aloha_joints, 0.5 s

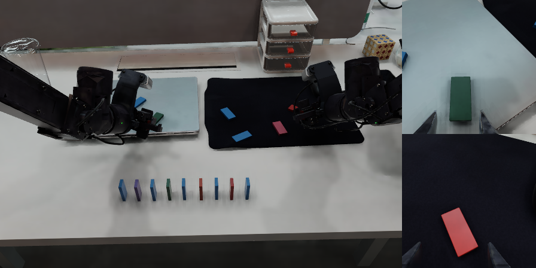R joints 0 113 59 18 -15 -12, 502 -243 32, 75 29 -59, 35 -94 0, 53. L joints -14 109 57 18 14 9, 475 144 51, 69 -42 -59, -51 -86 1, 36. Camera -100 35 520, 74 -2 -68, -5 -100 -3
[-0.242, 1.909, 0.988, 0.307, 0.253, 0.161, 0.41, 0.004, 1.977, 1.022, 0.321, -0.270, -0.205, 0.61]

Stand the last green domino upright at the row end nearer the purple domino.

[-0.258, 2.007, 1.044, 0.353, 0.242, 0.152, 0.43, 0.022, 2.096, 1.102, 0.364, -0.270, -0.206, 0.63]
